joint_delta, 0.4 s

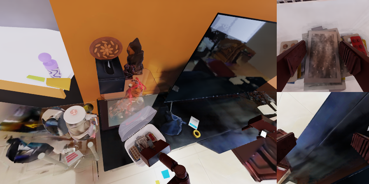R joints 18 25 29 -115 79 97 -90, 397 -423 221, 2 -2 -100, 69 72 1, 91. L joints 19 64 -23 -110 9 93 -86, 467 311 82, 63 23 -75, 35 -94 0, 54. Camera 287 535 865, 60 -25 -76, -18 -97 18

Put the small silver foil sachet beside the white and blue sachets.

R500500500500500500500501 L484516468453488560542493
